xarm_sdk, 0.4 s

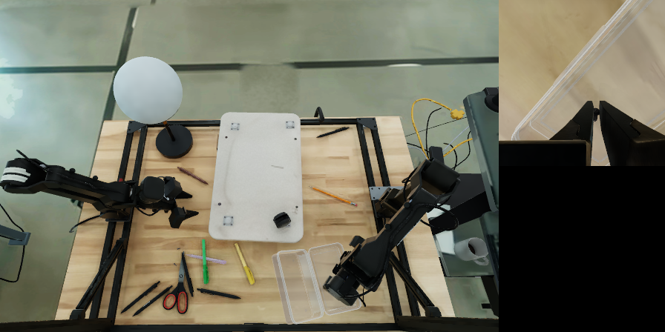R -199 -274 50, 4 -1 -100, -78 62 -3, 4. L 21 214 32, 10 -78 -62, 86 38 -35, 80. Camera -315 0 1023, 44 1 -90, -1 -100 -1
right.set_servo_cartesian([-199.3, -274.0, 50.1, -178.1, 0.9, -128.5])
right.set_gripper_position(45)
left.set_servo_cartesian([21.0, 213.7, 31.8, -150.6, 44.7, 135.7])
left.set_gripper_position(850)

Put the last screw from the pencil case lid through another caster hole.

right.set_servo_cartesian([-199.3, -273.7, 61.0, -178.0, -0.5, -133.3])
right.set_gripper_position(0)
left.set_servo_cartesian([21.1, 213.7, 31.7, -150.6, 44.7, 135.7])
